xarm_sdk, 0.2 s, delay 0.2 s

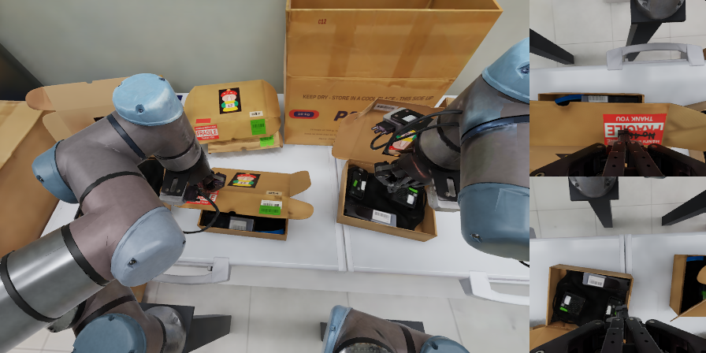R 324 -239 302, 16 -1 -99, 4 100 0, 0. L 328 176 230, 5 0 -100, 6 100 0, 0. Camera 79 -4 750, 49 6 -87, 6 -100 -4
right.set_servo_cartesian([324.1, -239.4, 301.9, -180.0, 9.1, 177.6])
right.set_gripper_position(4)
left.set_servo_cartesian([328.0, 176.4, 230.4, 179.9, 2.8, 176.5])
left.set_gripper_position(0)

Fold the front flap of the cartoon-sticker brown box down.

right.set_servo_cartesian([315.0, -218.5, 279.2, -180.1, 5.2, 177.2])
right.set_gripper_position(0)
left.set_servo_cartesian([307.1, 177.2, 205.0, 179.9, 3.0, 176.5])
